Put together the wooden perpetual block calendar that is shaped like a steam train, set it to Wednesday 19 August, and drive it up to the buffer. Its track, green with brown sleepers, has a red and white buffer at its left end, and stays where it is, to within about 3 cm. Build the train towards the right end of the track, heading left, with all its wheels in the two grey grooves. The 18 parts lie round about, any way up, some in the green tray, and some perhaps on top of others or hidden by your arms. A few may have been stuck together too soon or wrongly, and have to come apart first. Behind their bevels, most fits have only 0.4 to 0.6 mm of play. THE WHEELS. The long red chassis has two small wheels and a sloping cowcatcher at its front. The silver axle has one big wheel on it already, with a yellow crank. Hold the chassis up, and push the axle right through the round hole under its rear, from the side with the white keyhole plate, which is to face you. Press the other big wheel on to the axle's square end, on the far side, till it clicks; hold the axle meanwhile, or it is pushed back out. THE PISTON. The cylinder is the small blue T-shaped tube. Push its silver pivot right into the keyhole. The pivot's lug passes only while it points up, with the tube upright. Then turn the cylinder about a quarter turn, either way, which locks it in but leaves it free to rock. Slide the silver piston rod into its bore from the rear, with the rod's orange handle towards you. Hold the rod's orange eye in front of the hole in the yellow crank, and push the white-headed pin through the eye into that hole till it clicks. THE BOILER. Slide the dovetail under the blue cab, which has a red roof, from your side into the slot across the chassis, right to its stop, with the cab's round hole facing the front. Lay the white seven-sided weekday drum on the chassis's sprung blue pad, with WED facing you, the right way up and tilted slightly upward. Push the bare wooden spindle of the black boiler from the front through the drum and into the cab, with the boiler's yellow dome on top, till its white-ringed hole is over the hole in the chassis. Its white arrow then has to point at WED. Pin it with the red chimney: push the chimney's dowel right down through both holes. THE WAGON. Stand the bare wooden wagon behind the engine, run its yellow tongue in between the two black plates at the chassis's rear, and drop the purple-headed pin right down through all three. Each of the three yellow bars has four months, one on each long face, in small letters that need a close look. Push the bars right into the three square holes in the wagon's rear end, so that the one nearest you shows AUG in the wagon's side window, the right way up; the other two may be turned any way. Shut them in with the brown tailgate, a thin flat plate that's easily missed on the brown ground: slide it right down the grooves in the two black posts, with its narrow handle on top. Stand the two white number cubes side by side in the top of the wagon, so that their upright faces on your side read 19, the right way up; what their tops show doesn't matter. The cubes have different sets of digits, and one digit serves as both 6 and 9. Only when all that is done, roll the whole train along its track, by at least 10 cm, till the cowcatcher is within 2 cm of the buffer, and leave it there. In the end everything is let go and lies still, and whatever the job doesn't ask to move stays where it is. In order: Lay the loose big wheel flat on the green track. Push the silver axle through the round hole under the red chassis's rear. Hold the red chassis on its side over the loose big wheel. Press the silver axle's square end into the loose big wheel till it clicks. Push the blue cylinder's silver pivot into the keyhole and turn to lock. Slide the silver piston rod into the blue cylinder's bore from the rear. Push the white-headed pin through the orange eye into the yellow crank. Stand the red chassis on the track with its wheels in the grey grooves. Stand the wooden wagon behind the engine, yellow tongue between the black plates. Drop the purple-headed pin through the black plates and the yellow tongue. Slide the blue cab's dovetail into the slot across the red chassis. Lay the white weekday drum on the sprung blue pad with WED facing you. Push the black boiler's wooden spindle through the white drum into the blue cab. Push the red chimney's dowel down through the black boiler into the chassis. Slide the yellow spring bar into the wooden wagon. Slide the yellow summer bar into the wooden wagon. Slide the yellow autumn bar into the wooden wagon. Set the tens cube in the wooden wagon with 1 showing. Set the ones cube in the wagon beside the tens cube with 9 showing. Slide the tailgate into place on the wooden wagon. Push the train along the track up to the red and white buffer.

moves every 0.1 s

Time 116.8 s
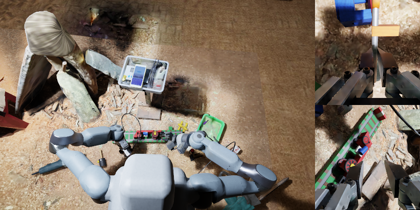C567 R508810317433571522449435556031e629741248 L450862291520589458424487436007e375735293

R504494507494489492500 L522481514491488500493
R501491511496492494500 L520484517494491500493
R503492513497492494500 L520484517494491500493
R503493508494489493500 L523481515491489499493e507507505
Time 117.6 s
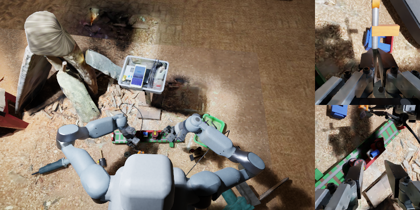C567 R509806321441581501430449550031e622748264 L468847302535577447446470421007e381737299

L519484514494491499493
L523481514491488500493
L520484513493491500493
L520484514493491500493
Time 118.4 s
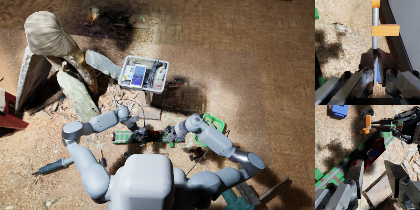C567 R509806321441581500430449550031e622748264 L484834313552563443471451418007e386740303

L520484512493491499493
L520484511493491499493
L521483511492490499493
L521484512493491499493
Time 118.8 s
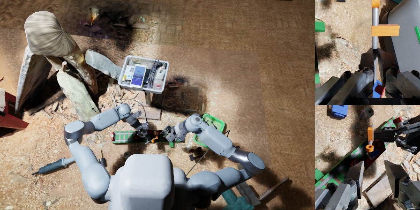C567 R509806321441581500430449550031e622748264 L492827318561557444482442421007e388741304

L512492507496494500493
L510493505497496500493
L511492504496495500493
L511491505496495499493
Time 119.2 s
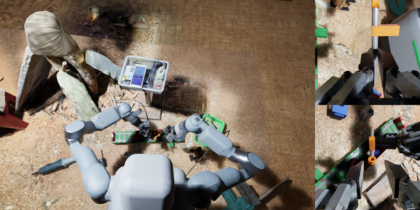C567 R509806321441581500430449550031e622748264 L496824320565554446488438423007e389741304

L509493503497497499493e503494505
L508495503498497500493e504493506
L505496503498498501493
L505495502498498500493
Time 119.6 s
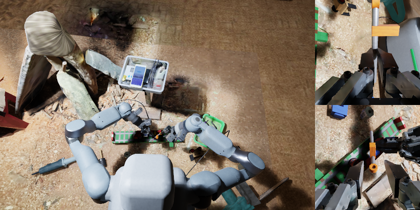C567 R509806321441581500430449550031e622748264 L499822322567552447491435425007e390740305

L506495502498498499493
L507495503498498499493
L505497501e503496504
L502499500e502495503
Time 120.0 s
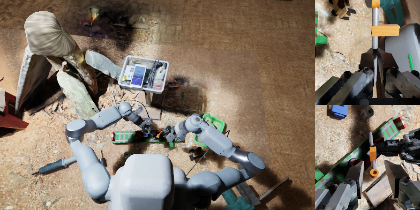C567 R509806321441581500430449550031e622748264 L500821323569550448492433426007e390740306

hold
hold
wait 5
R493508499499500500500
R487514499498500499500
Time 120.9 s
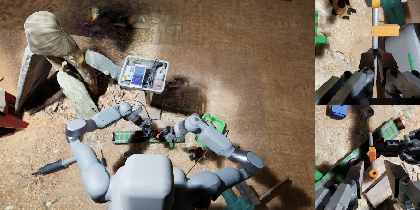C567 R507808321442581500430450550031e621749265 L500821323569550448492433426007e391739306

R486516498497500499500
R490514499
R494512500
R494510499
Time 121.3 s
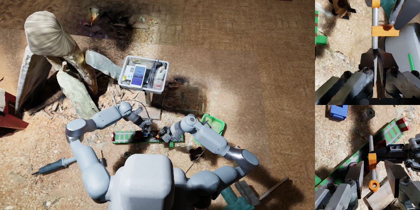C567 R503813321442582498429451551031e618753268 L500821323569550448492433426007e391739306

R495508499
R495507499
R496507499
R496507499
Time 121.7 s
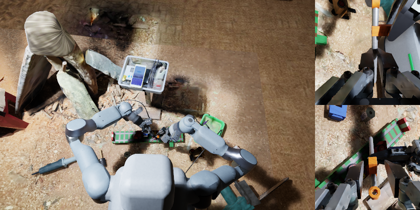C567 R502815321442582498429451551031e617755268 L500821323569550448492433426007e391739306

R496507500
R498504500
hold
R500501500500500500469
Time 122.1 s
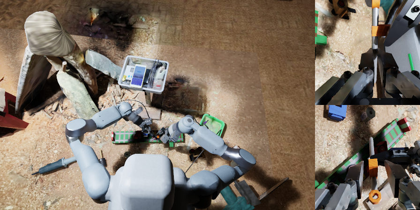C567 R501816321442582498429451551026e616756269 L500821323569550448492433426007e391739306

R500501500500500500469
R500501500500500500480
R499500500500500501491
R499500500500500501491
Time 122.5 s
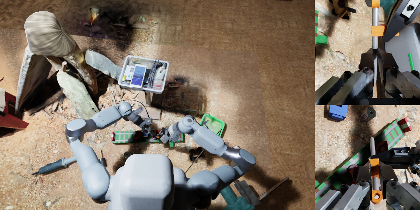C567 R501817321442582498429451551011e616756269 L500821323569550448492433426007e391739306

R500499501500500500491
R500499501
hold
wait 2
L501500500500500500514
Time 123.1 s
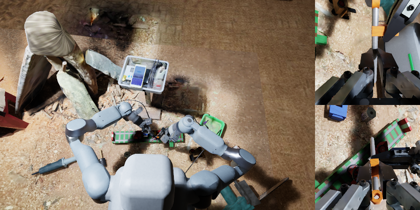C567 R501817321442582497429451551011e616756269 L500821323569550448492433426008e391739306

L501500500500500500514
L500500500500500500511
hold
hold
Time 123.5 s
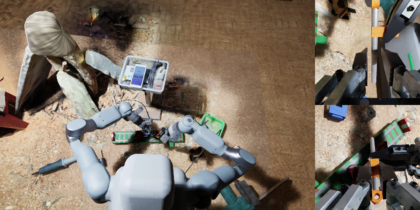C567 R501817321442582497429451551011e616756269 L501821322569550448492433426019e391739307

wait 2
L495496504
L490493507
L484489513
L481488516
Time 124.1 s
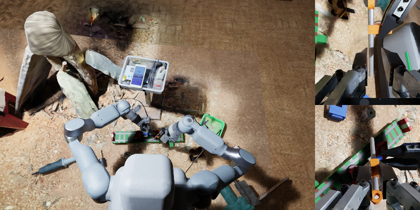C567 R501817321442582497429451551011e616756269 L497817325569549447492433426019e389737306

L487493512
L495499505e499493502
Le501495502
hold
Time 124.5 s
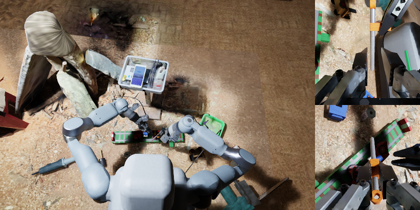C567 R501817321442582497429451551011e616756269 L494816327569550448492433426019e389734307

hold
hold
R500509502495506503491 L488501507503500501540
R500517505490511505491 L476502513505499501540
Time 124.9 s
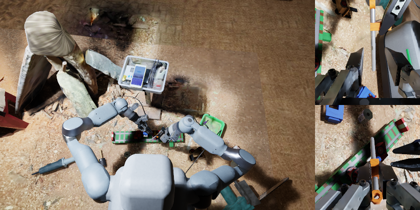C567 R500817321440580497432450554011e616756268 L493816328569551448492434425030e388734307

R504522505489512504491 L471512514508498501540
R503518506491510504491 L473524510510498501529
R501515504492509504491 L475529505510498501518
R501510503495505502491 L484519500505499501508
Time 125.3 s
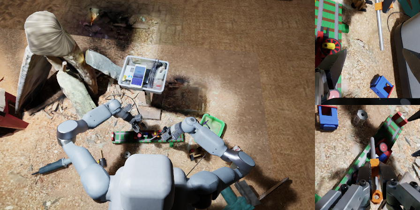C567 R501825323434575496445455570011e616759265 L482824333570558458495446416077e382733302

R501510502495505502491 L484519501505499500500
R500512503493507503491 L480524504509499500500
R501516504491509504491 L472530505510497501500
R500511503495506502491 L483519502506498501500
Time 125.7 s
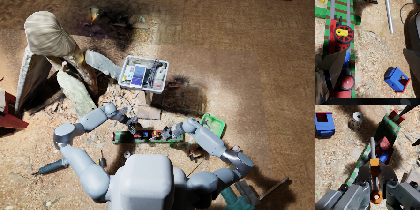C567 R501829325431572496454460579011e615761264 L474832335570563467497456410077e379734297

R501511503495506502491 L484519500506499501500
R499511503493507504491 L481523503509499501500
R502516504492508504491 L473529504510498501500
R502511502495505502491 L483519501505499501500
